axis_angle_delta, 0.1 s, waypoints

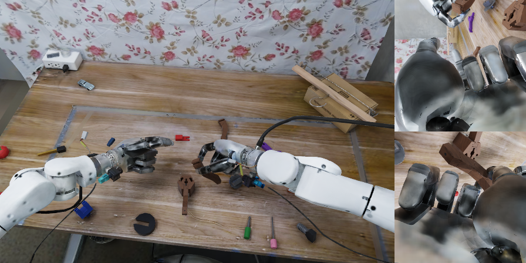R 471 -8 142, -13 88 -47, -92 8 39, 12, tips 34 -148 240, 32 -169 240, 29 -143 144, 51 -138 138, 63 -148 117. L 515 70 187, 5 -100 8, 57 -3 -82, 29, tips -43 150 229, -42 188 229, -14 157 133, 6 159 130, 23 168 117. Camera 36 -36 891, 60 4 -80, 6 -100 0

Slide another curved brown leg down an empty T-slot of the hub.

right position: 0.5 0.2 -1.2; rotation: -0.68 -0.47 0.57 14.1; gripper: 0.0; thumb: 0.0 0.0 0.0
left position: 0.0 0.0 -0.1; rotation: -0.05 -0.62 0.78 0.2; gripper: 3.2; thumb: 0.0 0.1 0.0; index: 0.0 -0.1 0.0
